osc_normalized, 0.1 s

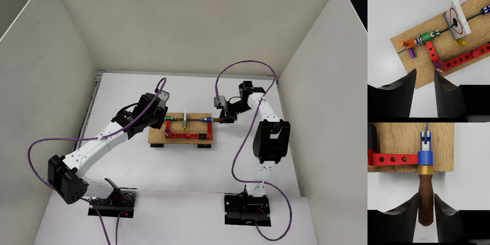R 391 -189 99, -3 71 -70, 100 3 -1, 26. L 319 106 203, 65 -28 -71, -40 -92 -1, 30. Camera -108 -23 984, 47 2 -88, 5 -100 0

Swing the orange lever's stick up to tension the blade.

[0.000, 0.000, 0.000, 0.000, 0.000, 0.000, 0.68, 0.000, 0.000, 0.000, 0.000, 0.000, 0.000, 0.30]
